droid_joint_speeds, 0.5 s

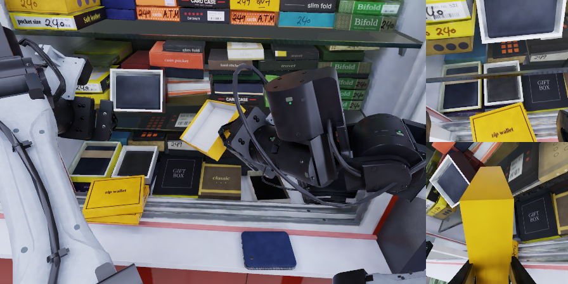R joints 75 46 53 -30 36 63, 163 3 297, 75 57 -32, 20 -66 -72, 26. L joints 41 38 65 -66 33 26, 188 274 292, 85 2 -53, 1 -100 -4, 98. Camera -228 -1 538, 83 7 -55, 10 -99 2

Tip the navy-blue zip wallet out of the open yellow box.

[0.00, 0.19, -0.55, 1.34, 0.72, 0.34, 0.76, 0.00, 0.00, 0.00, 0.00, 0.00, 0.00, 0.00]
